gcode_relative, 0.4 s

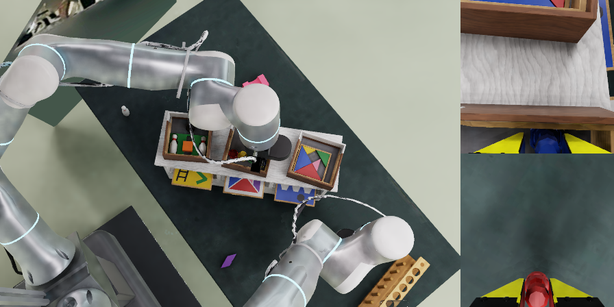R 731 -405 48, -6 9 -99, 86 51 -1, 15. L 663 -47 192, 7 -8 -99, -76 -64 -1, 23. Camera 362 -313 1533, 17 23 -96, 81 -59 0

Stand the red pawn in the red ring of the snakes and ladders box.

T1 G91 G1 X-29.6 Y56.8 Z57.7 A0.0 B0.2 C1.4 S0.0
T2 G91 G1 X-8.9 Y14.6 Z47.1 A1.8 B0.8 C-1.8 S36.0
